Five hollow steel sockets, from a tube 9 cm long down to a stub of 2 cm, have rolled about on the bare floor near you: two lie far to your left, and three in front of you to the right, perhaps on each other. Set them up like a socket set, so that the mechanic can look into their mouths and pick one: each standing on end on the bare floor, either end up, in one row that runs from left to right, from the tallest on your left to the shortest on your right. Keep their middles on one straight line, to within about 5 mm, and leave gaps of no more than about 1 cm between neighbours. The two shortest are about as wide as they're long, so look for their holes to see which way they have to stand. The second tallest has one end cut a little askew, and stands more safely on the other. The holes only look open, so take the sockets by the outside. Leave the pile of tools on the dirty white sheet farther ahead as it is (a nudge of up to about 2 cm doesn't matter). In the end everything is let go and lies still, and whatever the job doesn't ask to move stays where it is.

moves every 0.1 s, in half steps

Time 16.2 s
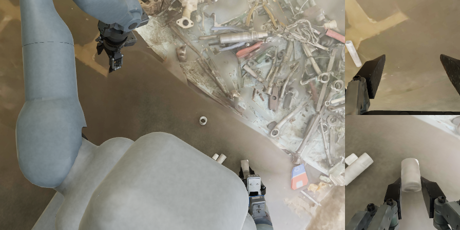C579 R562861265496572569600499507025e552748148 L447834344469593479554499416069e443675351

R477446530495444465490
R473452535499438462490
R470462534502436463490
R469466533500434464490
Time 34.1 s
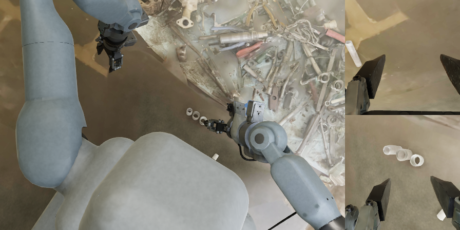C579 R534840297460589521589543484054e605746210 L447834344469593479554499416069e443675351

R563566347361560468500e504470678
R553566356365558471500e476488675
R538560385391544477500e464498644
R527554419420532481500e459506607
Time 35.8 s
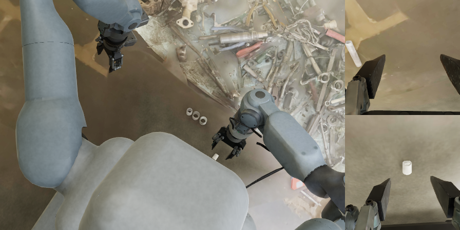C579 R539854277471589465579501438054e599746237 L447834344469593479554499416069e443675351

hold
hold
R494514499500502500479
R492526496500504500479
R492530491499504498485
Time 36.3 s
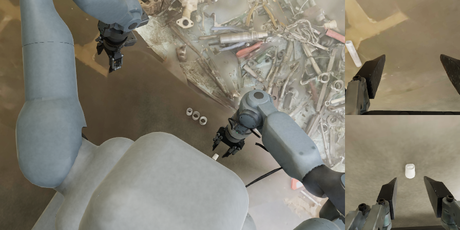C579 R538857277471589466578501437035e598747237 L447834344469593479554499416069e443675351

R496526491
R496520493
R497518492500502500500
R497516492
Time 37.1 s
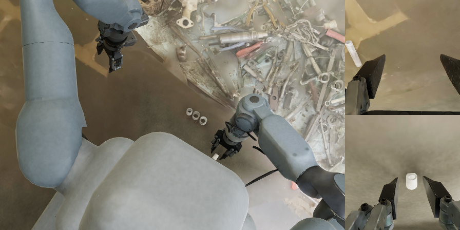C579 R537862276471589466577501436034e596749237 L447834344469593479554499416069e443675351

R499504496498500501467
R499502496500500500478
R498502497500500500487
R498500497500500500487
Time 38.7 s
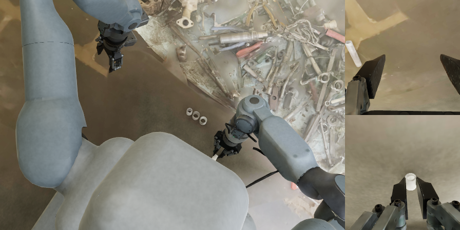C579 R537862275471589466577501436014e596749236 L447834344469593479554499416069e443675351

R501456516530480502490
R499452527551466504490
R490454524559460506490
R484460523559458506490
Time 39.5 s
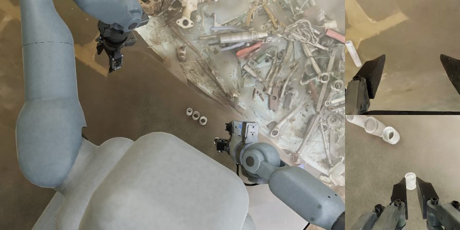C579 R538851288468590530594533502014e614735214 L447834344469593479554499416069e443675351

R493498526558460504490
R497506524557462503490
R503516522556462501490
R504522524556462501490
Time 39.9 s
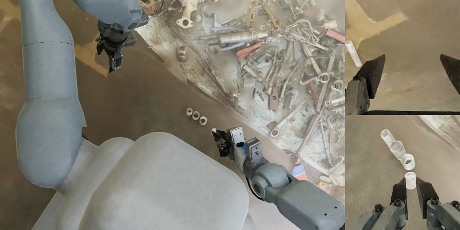C579 R537852294455572553588527538014e614734211 L447834344469593479554499416069e443675351

R503530527556462501490e467548505
R502536528556464501490e452564515
R507544524540476499490
R506550520528484498490
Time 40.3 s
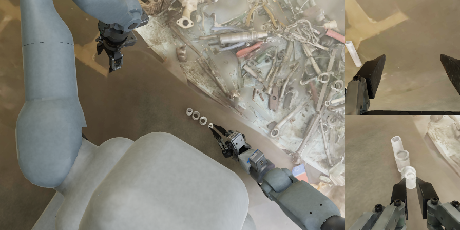C579 R535858301438547563573507568014e606745214 L447834344469593479554499416069e443675351

R506534516513492498490
R507526507
R506508506e491512487
R499500506e493510486
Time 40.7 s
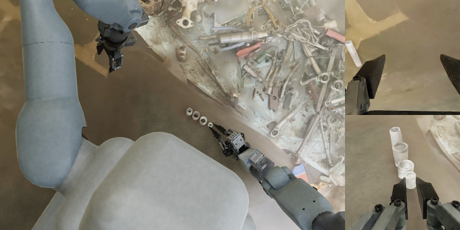C579 R536862302436545562571504570014e602749216 L447834344469593479554499416069e443675351

R503498505
R503498505
R502500503
hold
hold
R502498503
R502498503
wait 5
R497506502500502500506
R492510503
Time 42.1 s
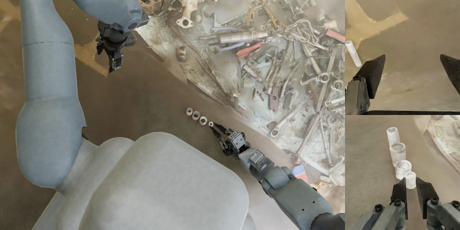C579 R536863303437545563572504569014e601750215 L447834344469593479554499416069e443675351

R491510501
R494512502
R498514501e482516491
R497512499e483516485
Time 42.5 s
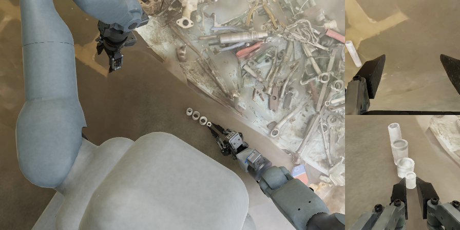C579 R535865303437545563572504569014e599752215 L447834344469593479554499416069e443675351

R500510500
R501508502
R498504501500498500517
R499504498500500500517
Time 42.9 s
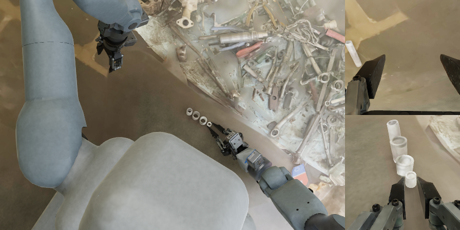C579 R535866303437545563572504569022e597753214 L447834344469593479554499416069e443675351

R499504498500500500513
R497502499
hold
hold
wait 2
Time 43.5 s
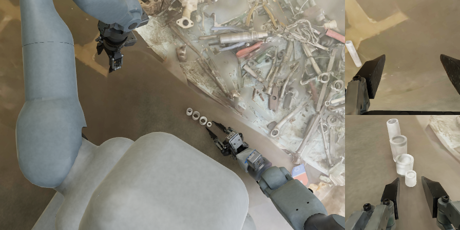C579 R535866303437545563572504569030e597753214 L447834344469593479554499416069e443675351

hold
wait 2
R509486492 L484502508
R518470483 L469506518
R533452473500500500511 L446512531499498503500e516504502
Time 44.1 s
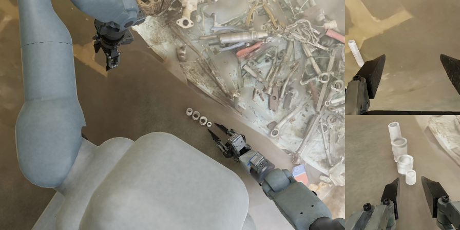C579 R538863300437545563572504569031e601750211 L444834346470593479554499416069e443676351

R537440468500500500511 L435518536e527508504
R551432458500500500528e546448428 L415526550499502506491
R563426453502500499522e542442419 L403532553497500507491
R575432454503502501524 L398544559498498508487
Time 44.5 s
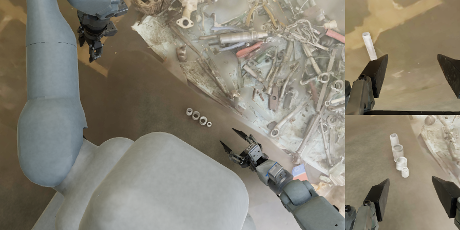C579 R549850291437545563572504569060e609740198 L428840355467592477554498416061e445681352

R574440455501500502513 L394552564498498508492e501576502
R566456463500500500507 L403556556498500508495
R563466472e510468457 L411554550500500507500
R544478480e501484466 L434554535501500504500
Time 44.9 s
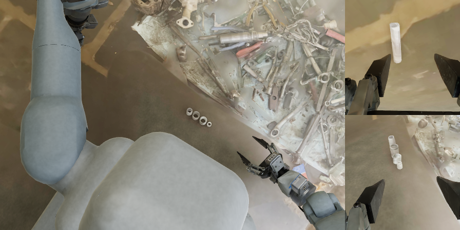C579 R562842283437545563572504569069e614731190 L411850364464590475554499416055e445696351

R538486484 L447552526
R519494492 L467544512
R511498498 L480534506
L492520503
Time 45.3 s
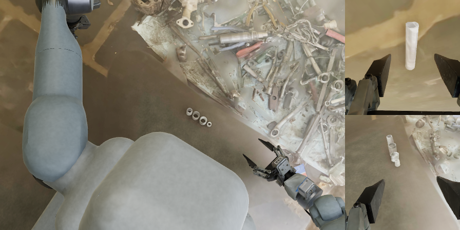C579 R565841282437545563572504569069e614730188 L404858366462589475554500416055e444707350

Re494506492 L500508500
Re494506492
hold
hold
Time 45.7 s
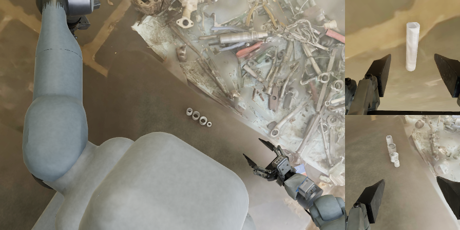C579 R565841282437545563572504569069e613730187 L404859366462589475554500416055e444708349

hold
hold
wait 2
L497514499498500501482
L493526497498500501482
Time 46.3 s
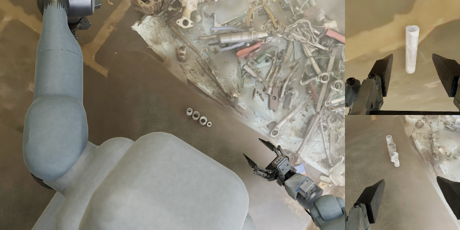C579 R565841282437545563572504569069e613730187 L405860366463589475554499416046e444709349

L491528494498500501487
L489522495
L494518499
L494516499
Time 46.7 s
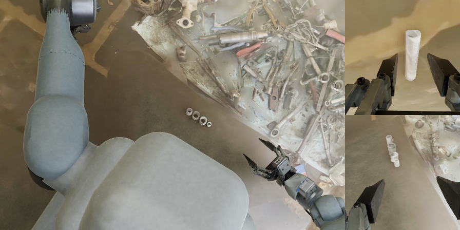C579 R565841282437545563572504569069e613730187 L403864365462589475554499416038e444714348

L496516498
L495514496
L495512496
L494510499
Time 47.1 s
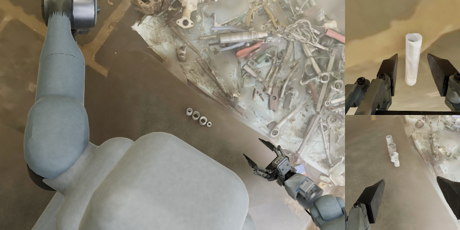C579 R565841282437545563572504569069e613730187 L403867365462589475554499416038e444718346

L497506499500502500463
L497502499500502500463
L499500498500500500474
L497500499501500502483
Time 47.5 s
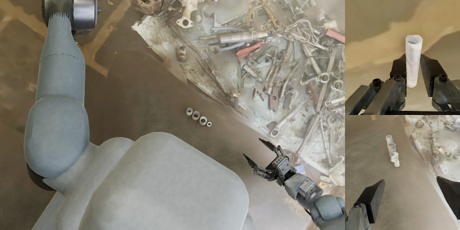C579 R565841282437545563572504569069e613730187 L403868365463589475554499416018e444718346

L497500499501500502483
L497500499500500500483
hold
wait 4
L501482497
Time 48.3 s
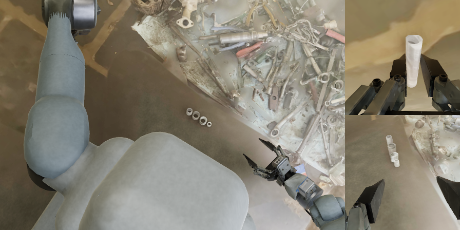C579 R565841282437545563572504569069e613730187 L403868365462589475554499416018e444718346

L507462496
L524444489501502494490
L542438479502502489490
L567438460504506478490
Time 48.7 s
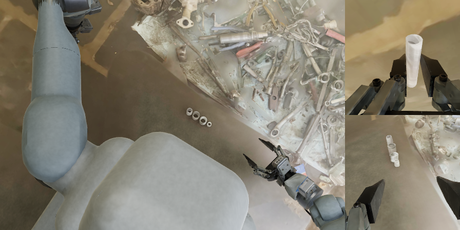C579 R565841282437545563572504569069e613730187 L409858363468592479552498414018e440702350

L586440452507510467490
L603446438507510459490e410396491
L608452435508512454490e390416475
L624462434510512447490
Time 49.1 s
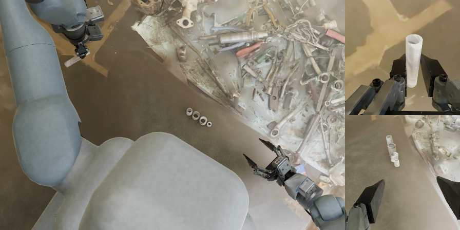C579 R565841282437545563572504569069e613730187 L429848354495599488541491409018e425683348

L625466438512512446490
L615472435510514447490
L610476434510514447490e412512458
L610482438512514446490e420532460
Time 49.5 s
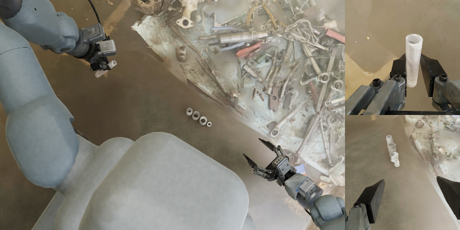C579 R565841282437545563572504569069e613730187 L453843343532595496526487404018e410682342

L614484440513514443490
L612490441512514446490
L606496439511514449490
L607504438511516452490
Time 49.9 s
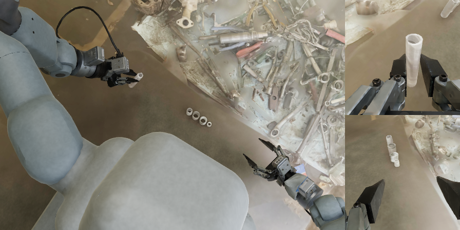C579 R565841282437545563572504569069e613730187 L475840334563577499513489401018e406691340

L609510436509514453490e516604494
L606518439510512457490e512612482
L600522448510510462490
L590526454507508471490
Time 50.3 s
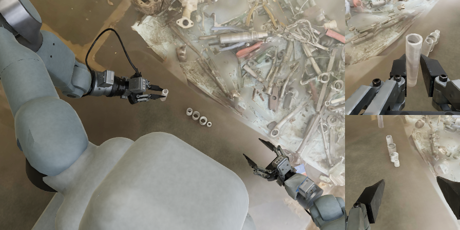C579 R565841282437545563572504569069e613730187 L500842320586552496498495400018e411714338

L576532463505504479490e493592454
L554534476502502489490
L539534483
L523524494e498534479
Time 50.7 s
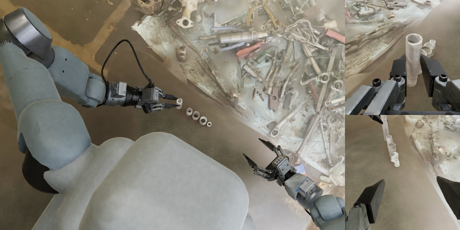C579 R565841282437545563572504569069e613730187 L510848315589545495496497400018e412727332

L512516497e483526475
L502508503
L499502503
hold
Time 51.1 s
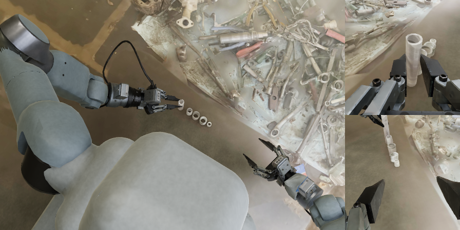C579 R565841282437545563572504569069e613730187 L511850315589545495496497400018e411730330

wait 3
L508506497502500499506
L512510497
L516512494
L509512499e488520479
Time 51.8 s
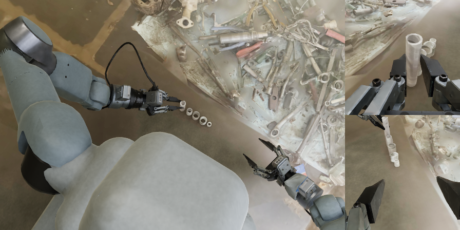C579 R565841282437545563572504569069e613730187 L513851314589545495496498400018e412732329

L504514499e482522473
L499514503
L499510503
L503508501
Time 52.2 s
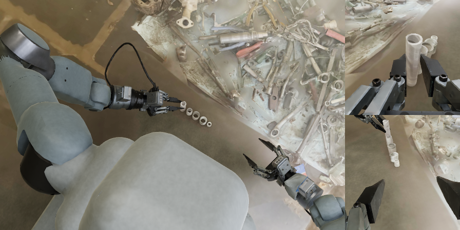C579 R565841282437545563572504569069e613730187 L513853314589545496496498400018e410735326

L503506501500500500517e491510487
L500506500498500501517e489508488
L498502501498498501513
L498502504
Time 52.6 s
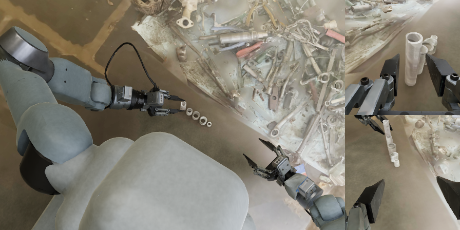C579 R565841282437545563572504569069e613730187 L513854314589545495496497400033e408735324

hold
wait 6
L488484501
L477470501
L461452507502500499508
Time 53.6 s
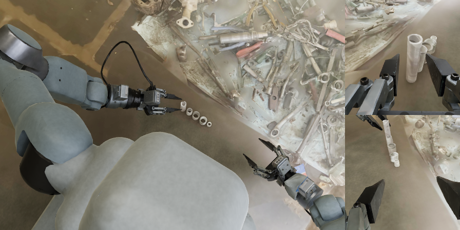C579 R565841282437545563572504569069e613730187 L509850315589545496497497400035e404731324

L453440505501502497508e437450485
L436430516499502498524e426436480
L425424529500498500520
L423432540500498500524
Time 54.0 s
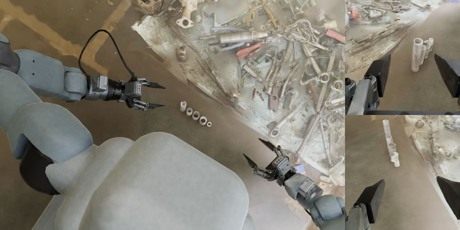C579 R565841282437545563572504569069e613730187 L495837319589546496497497400059e392719321

L426442540499500498514
L437460547502500499509
L444476545e473474482
L460488537e478492478
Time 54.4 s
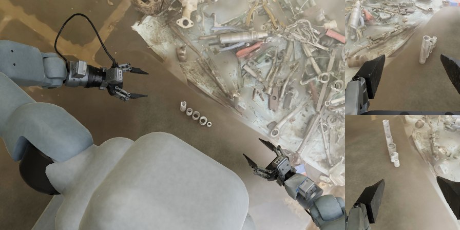C579 R565841282437545563572504569069e613730187 L483830327589545496497497400070e386710319

L466494532
L484498516
L493500507
hold
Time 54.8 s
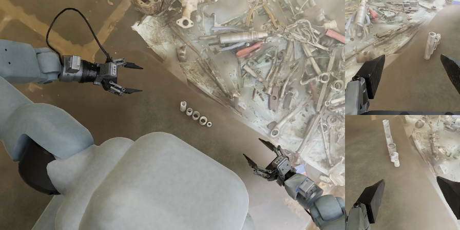C579 R565841282437545563572504569069e613730187 L480829330589545496497497400070e384710317

hold
hold
hold
hold
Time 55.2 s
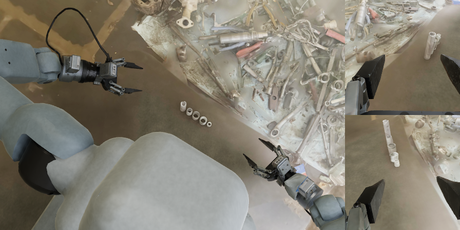C579 R565841282437545563572504569069e613730187 L480829330589545496497497400070e384710317

hold
hold
hold
hold
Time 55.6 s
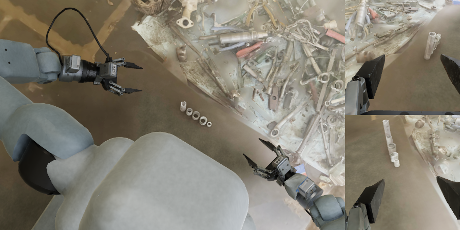C579 R565841282437545563572504569069e613730187 L480829330589545496497497400070e384710317

hold
hold
hold
hold
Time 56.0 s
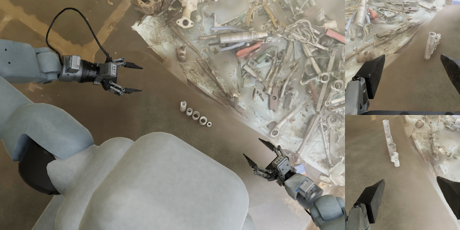C579 R565841282437545563572504569069e613730187 L480829330589545496497497400070e384710317

done
